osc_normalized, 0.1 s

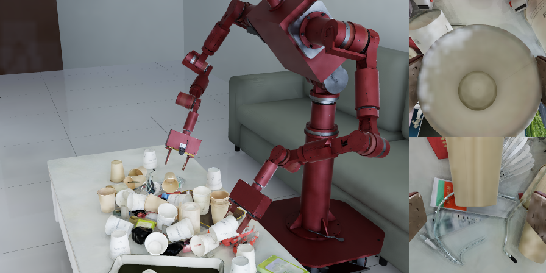R 405 -220 104, 44 19 -88, 89 -24 39, 74. L 379 365 118, 61 9 -79, -19 98 -3, 71. Camera 964 1673 955, -33 -88 -34, -94 35 0

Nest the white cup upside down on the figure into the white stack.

[0.000, 0.000, 0.000, 0.000, 0.000, 0.000, -1.00, 0.009, -0.305, 0.079, -0.257, 0.040, 0.079, -0.90]
